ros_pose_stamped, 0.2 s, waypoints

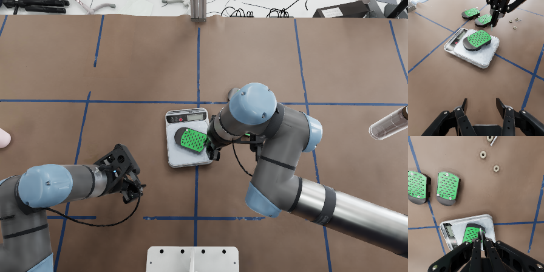R 412 -39 94, 5 27 -96, -100 7 -3, 6. L 319 175 55, 21 -31 -93, -82 -57 0, 71. Camera 192 -21 786, 33 -1 -94, 0 -100 1
right_pose: {position: {x: 0.4119, y: -0.0387, z: 0.0940}, orientation: {x: -0.676, y: 0.724, z: 0.082, w: 0.110}}
right_gripper: {position: 0.0064}
left_pose: {position: {x: 0.3193, y: 0.1746, z: 0.0554}, orientation: {x: 0.869, y: -0.456, z: 0.169, w: 0.087}}
left_gripper: {position: 0.0713}

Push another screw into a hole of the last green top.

right_pose: {position: {x: 0.4264, y: 0.0251, z: 0.0952}, orientation: {x: -0.545, y: 0.771, z: 0.192, w: 0.269}}
right_gripper: {position: 0.0000}
left_pose: {position: {x: 0.3193, y: 0.1747, z: 0.0554}, orientation: {x: 0.869, y: -0.456, z: 0.169, w: 0.087}}
